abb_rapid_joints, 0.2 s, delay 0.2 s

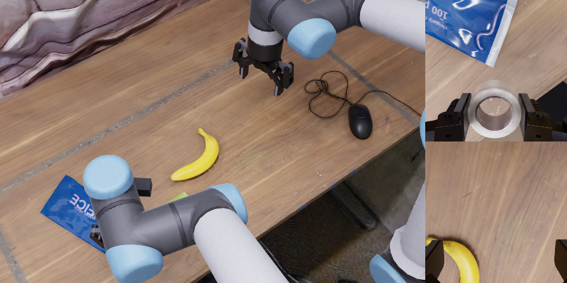R joints -185 -84 105 -111 -90 68, 521 -159 214, -1 0 -100, -96 -29 1, 85. L joints -195 -100 132 -122 -90 25, 380 288 143, 0 0 -100, -65 -76 0, 37. Camera -61 412 1136, 46 -34 -82, -60 -80 0
T_ROB_R: MoveAbsJ [-184.6,-83.7,104.5,-110.5,-90.1,68.4], vmax, fine, tool0;
T_ROB_R: g_MoveTo 84.7;
T_ROB_L: MoveAbsJ [-194.9,-100.2,132.2,-122.2,-90.0,25.5], vmax, fine, tool0;
T_ROB_L: g_MoveTo 36.8;

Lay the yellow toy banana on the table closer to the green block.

T_ROB_R: MoveAbsJ [-185.5,-84.5,104.2,-109.5,-90.2,67.4], vmax, fine, tool0;
T_ROB_R: g_MoveTo 84.8;
T_ROB_L: MoveAbsJ [-195.9,-99.6,132.0,-122.5,-90.0,24.5], vmax, fine, tool0;
T_ROB_L: g_MoveTo 0.0;
